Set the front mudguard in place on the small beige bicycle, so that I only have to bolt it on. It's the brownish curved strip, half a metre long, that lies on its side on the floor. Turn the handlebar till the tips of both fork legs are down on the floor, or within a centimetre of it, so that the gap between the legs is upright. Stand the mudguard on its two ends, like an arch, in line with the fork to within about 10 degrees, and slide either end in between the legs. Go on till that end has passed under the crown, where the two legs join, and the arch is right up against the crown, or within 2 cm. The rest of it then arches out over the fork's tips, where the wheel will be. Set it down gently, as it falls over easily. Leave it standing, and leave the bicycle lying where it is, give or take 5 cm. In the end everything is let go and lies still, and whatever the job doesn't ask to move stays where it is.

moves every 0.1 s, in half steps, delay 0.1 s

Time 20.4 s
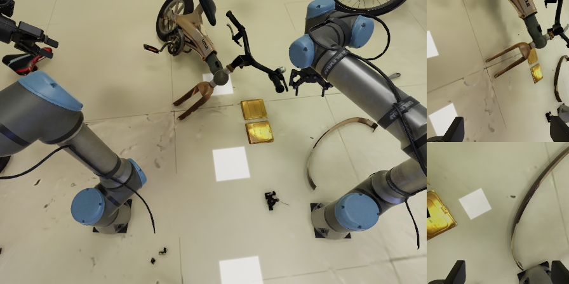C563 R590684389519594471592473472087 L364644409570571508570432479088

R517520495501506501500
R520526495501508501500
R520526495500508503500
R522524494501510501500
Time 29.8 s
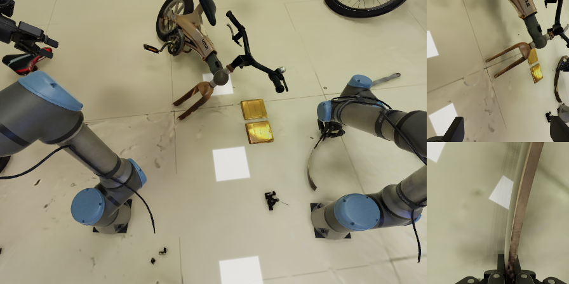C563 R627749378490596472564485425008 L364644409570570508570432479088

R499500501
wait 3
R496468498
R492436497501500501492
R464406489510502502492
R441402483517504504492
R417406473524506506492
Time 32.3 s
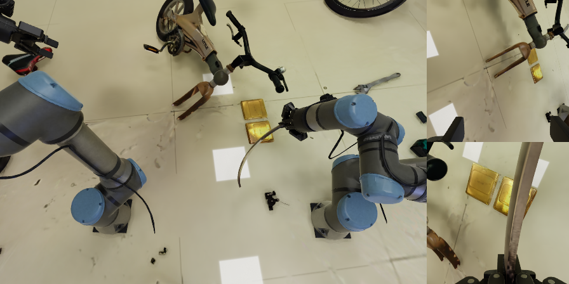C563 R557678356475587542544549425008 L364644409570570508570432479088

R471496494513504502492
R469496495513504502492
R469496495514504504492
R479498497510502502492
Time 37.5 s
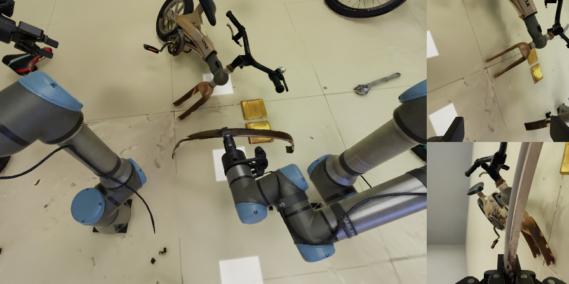C563 R506676350482529594517595474008 L364644409570570508570432479088

hold
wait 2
R493494504504500502492
R478478512510502505492
R455456524518504508492
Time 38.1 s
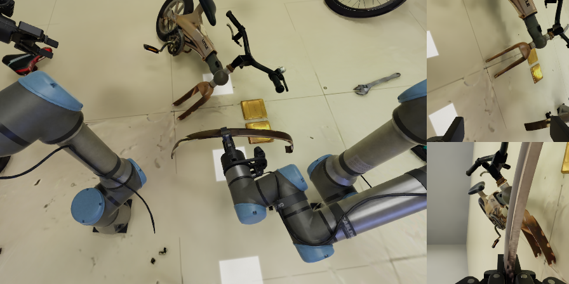C563 R505674350481526595516596476008 L364644409570570508570432479088

R429436537525504510492
R402424547532504512492
R378422556536500513492
R355430563537494515492
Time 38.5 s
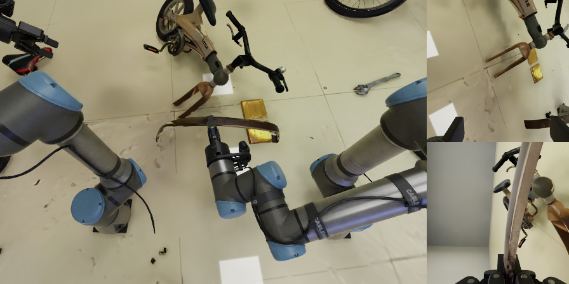C563 R488661358482507598508600494008 L364644409570570508570432479088

R336450572535486512492
R320474578531480510492
R311506586522474507492
R315540593514470504492
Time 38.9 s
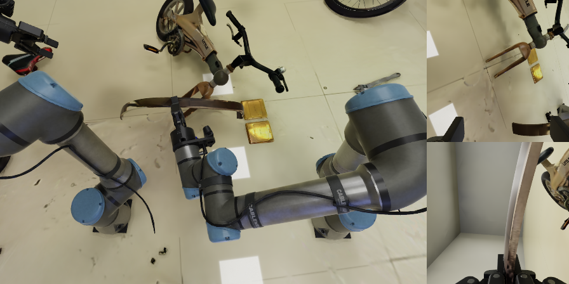C563 R456655371471486595501599515008 L364644409570570508570432479088

R325570598506466500492
R343594600496466498492
R366610596490470498492
R393614588485474498492
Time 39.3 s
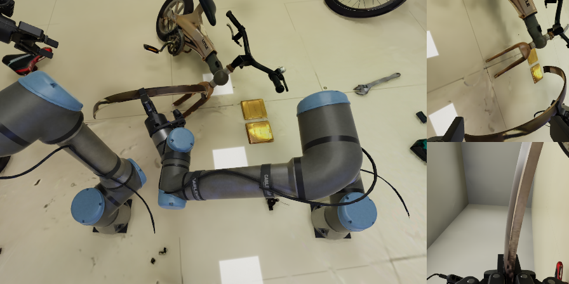C563 R429667387454485587498599516008 L364644409570570508570432479088

R421608574486478496492
R447588558486484496492
R471558537490490498492
R489526518494496500492
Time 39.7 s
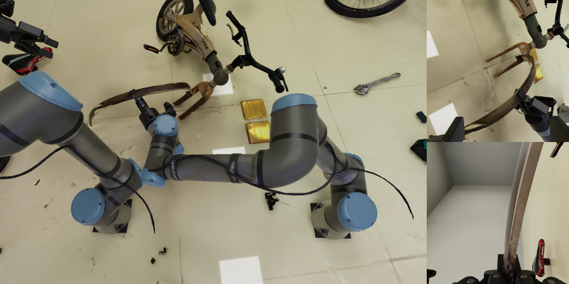C563 R415685399442493581498600507008 L364644409570570508570432479088

R500508506
hold
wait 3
R504512504
R509522508
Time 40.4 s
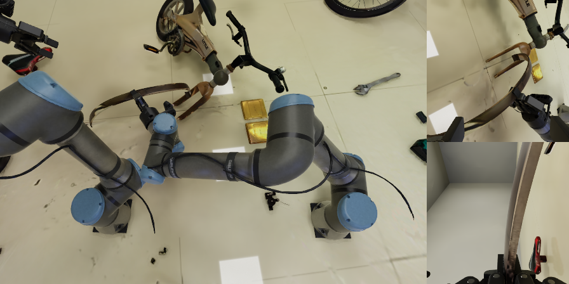C563 R414688401441495581498600505008 L364644409570570508570432479088

R512530508
R514530506
R510526505
R510526505
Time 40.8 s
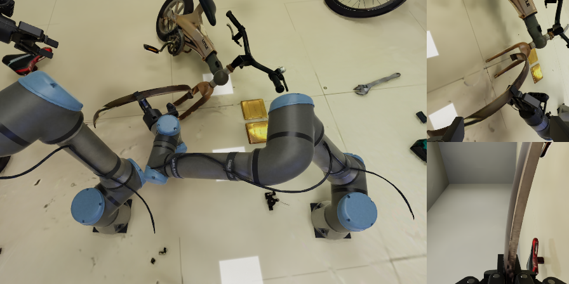C563 R416693402441495581498600505008 L364644409570570508570432479088

R510528505
R512530508
R512532508
R509526508
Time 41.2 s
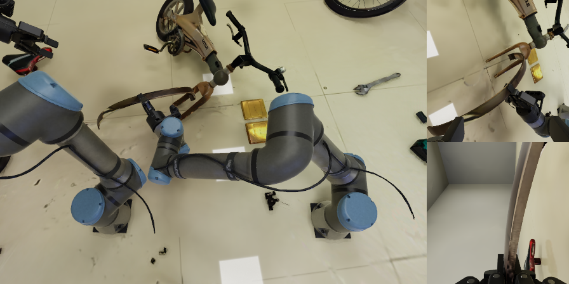C563 R418697403441495581498600505008 L364644409570570508570432479088

R511526506
R512526508
R515530508501500499492
R515530508
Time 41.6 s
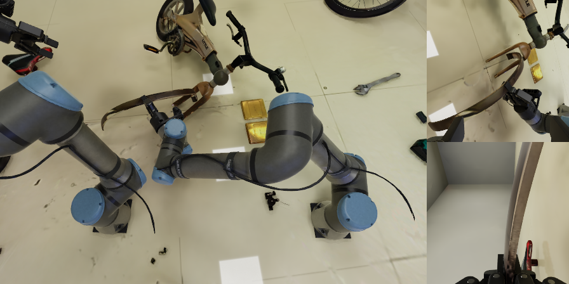C563 R420702404441494581498600505008 L364644409570570508570432479088

R511524506
R514522506
R516520509
R521522511
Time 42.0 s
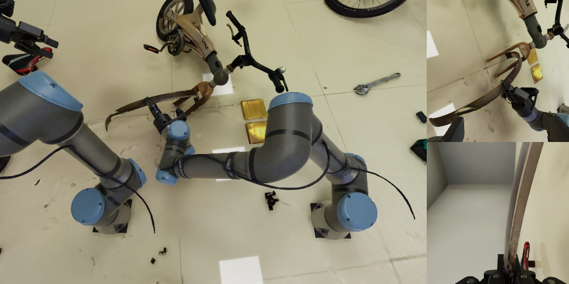C563 R423706405441494581498600506008 L364644409570570508570432479088

R518518511
R516516509
R511510506
R510510505
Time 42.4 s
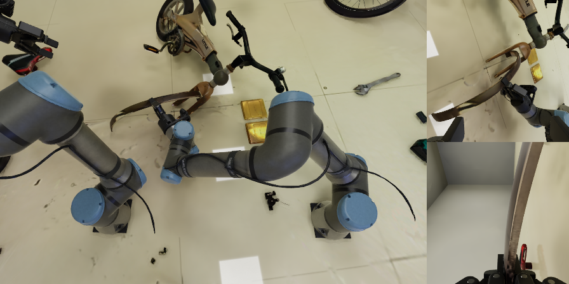C563 R426710407441494581499600506008 L364644409570570508570432479088

R510508505
R512510508
R512508508
R511506506
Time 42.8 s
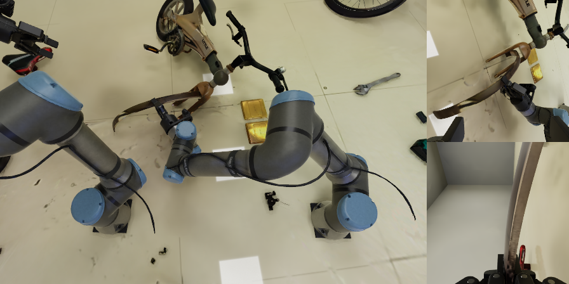C563 R428711408441494581499600506008 L364644409570570508570432479088

R510506505
R508504503
R507502505
R507502505
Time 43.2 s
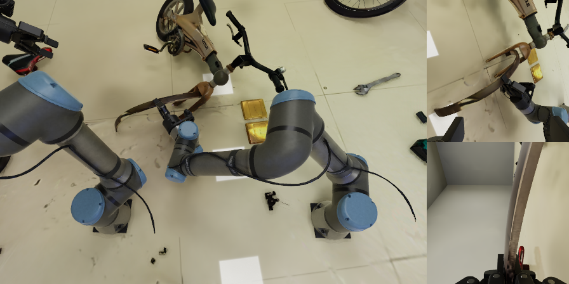C563 R430713409441495581499600506008 L364644409570570508570432479088

R505500503
R504500502
R504500502
R505498503
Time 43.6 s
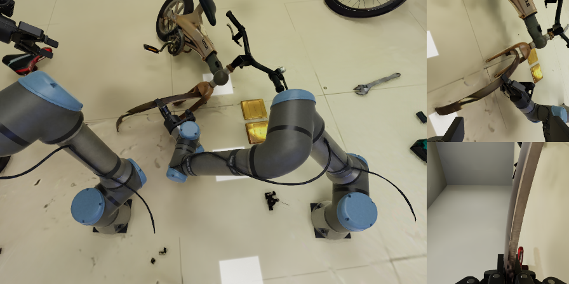C563 R431714410441495581499600506008 L364644409570571508570432479088

R505500503
R504498502
R503498503
R504498502
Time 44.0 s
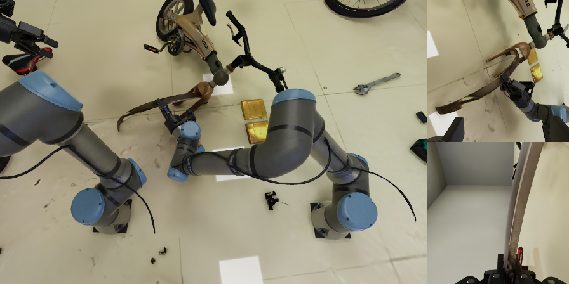C563 R432715410441495581499600506008 L364644409570571508570432479088

R503498503
R504500502
R503498503
R504500502
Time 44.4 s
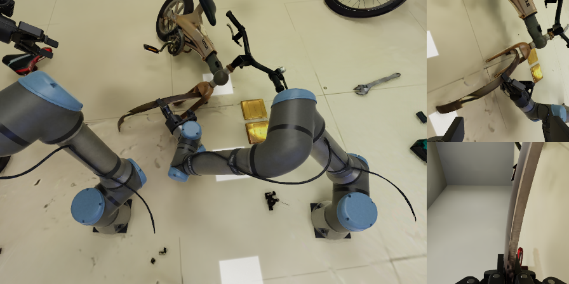C563 R432715411441495581499600506008 L364644409570571508570432479088

R504500502
R504500502
hold
hold
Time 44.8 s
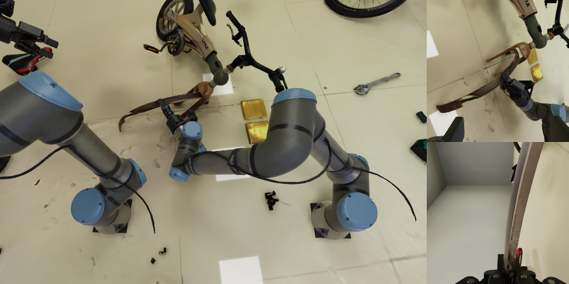C563 R433716411441495581499600506008 L364644409570571508570432479088

hold
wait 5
R501500501
R504500502
R505502503
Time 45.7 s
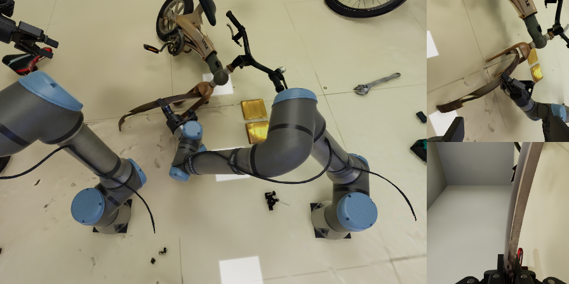C563 R433715411441494581498600506008 L364644409570571508570432479088

R505502503
R505502503
R504500502
R504500502
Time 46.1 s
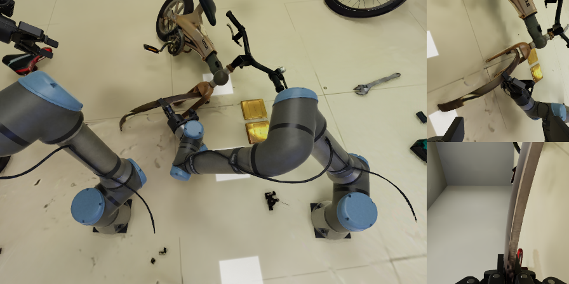C563 R434716412441494581498600506008 L364644409570571508570432479088

R504500502
R505502503
R504500502
R504502502
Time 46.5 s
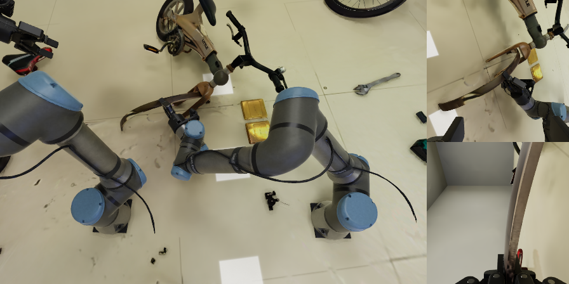C563 R435716412441494581498600506008 L364644409570571508570432479088

R504500502
R504502502
R504502502
R504502502
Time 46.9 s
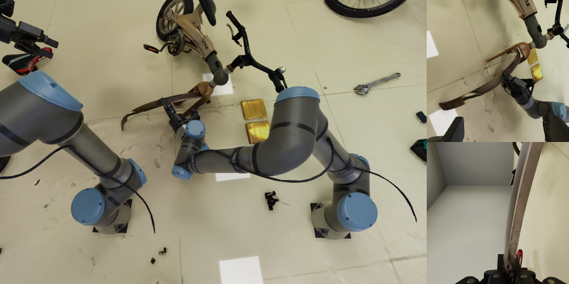C563 R436716412441494581498600506008 L364644409570571508570432479088

R505502503
R505502503
R504502502
R503502500
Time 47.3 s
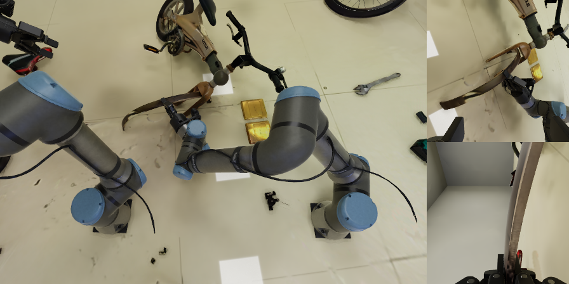C563 R437716413441494581498600506008 L364644409570571508570432479088

R503502500
R504504502
R504506502
R500500500
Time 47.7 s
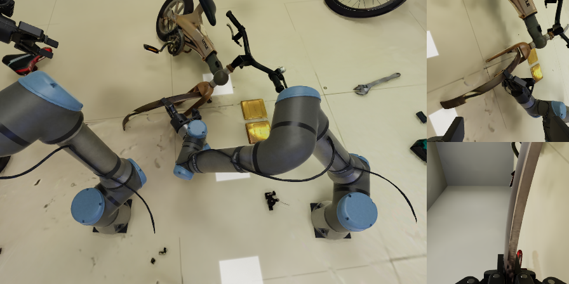C563 R437717413441494581498600506008 L364644409570571508570432479088

hold
hold
hold
hold
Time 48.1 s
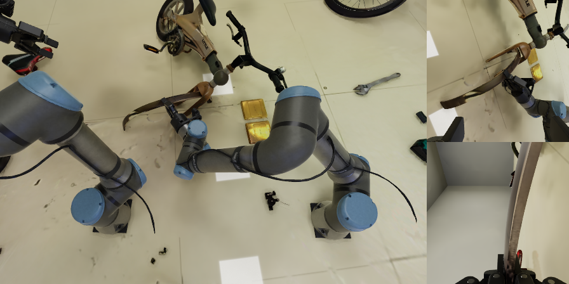C563 R437717413441494581498600506008 L364644409570571508570432479088

R500500500500500500540
R500500500500500500540
R500500500500500500540
R500500500500500500540
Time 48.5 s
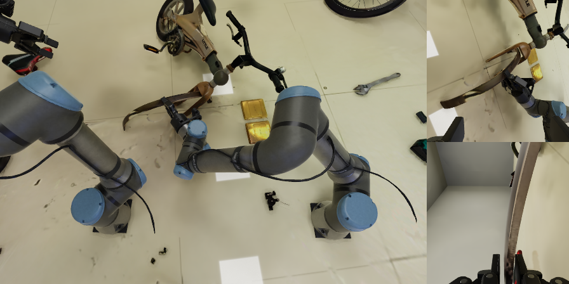C563 R437717413441494581498600506025 L364644409570571508570432479088

R500500500500500500540
R500500500500500500540
R506494492500500500534
R514488482500500500522
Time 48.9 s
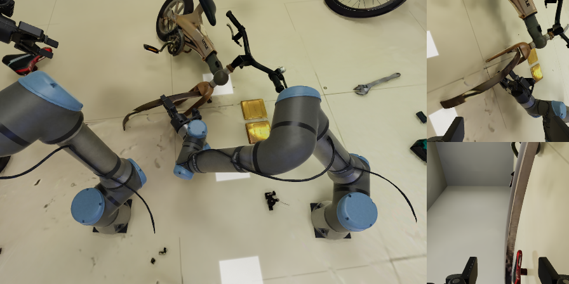C563 R437716413441494581498600506078 L364644409570571508570432479088

R517484474500500500510
R517486474
R514490480
R531470459
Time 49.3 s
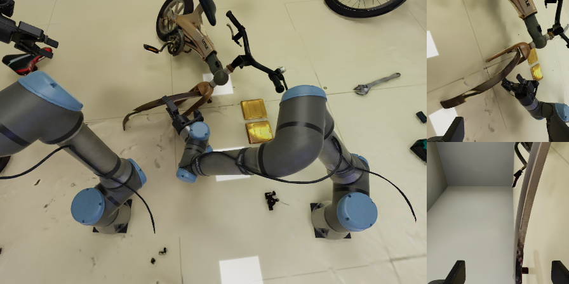C563 R440714408441494581498600506088 L364644409570571508570432479088

R546448437
R554420425
R548412433
R540414443
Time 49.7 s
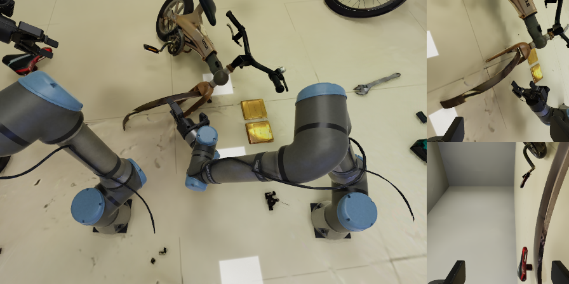C563 R449701397442494581498600506088 L364644409570571508570432479088

R537422448
R521456470
R509482486
hold
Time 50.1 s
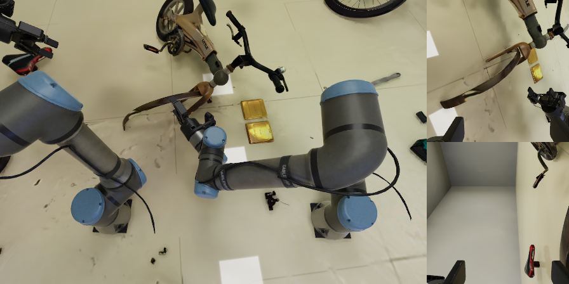C563 R453691391441494581498600506088 L364644409570571508570432479088

R500504500
R500504500
R500504500
R500504500
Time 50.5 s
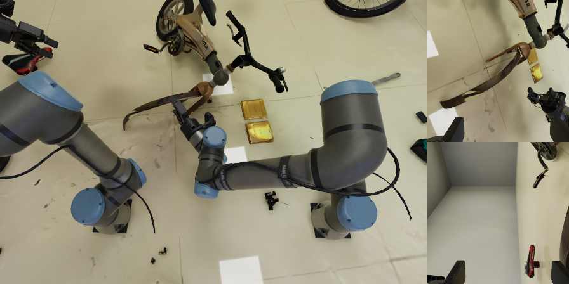C563 R453691391441494581498600506088 L364644409570570508570432479088

hold
hold
hold
hold
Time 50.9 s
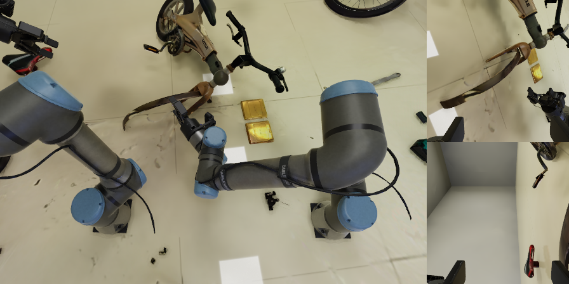C563 R453691391441494581498600506088 L364644409570571508570432479088

hold
hold
hold
hold
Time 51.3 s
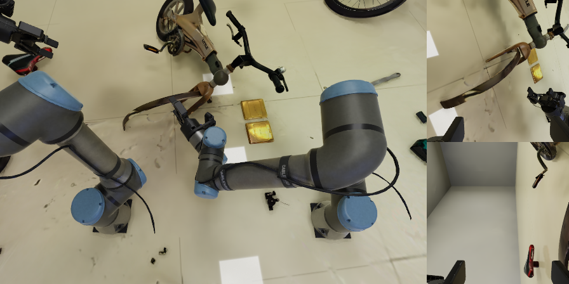C563 R453691391441494581498600506088 L364644409570571508570432479088

done
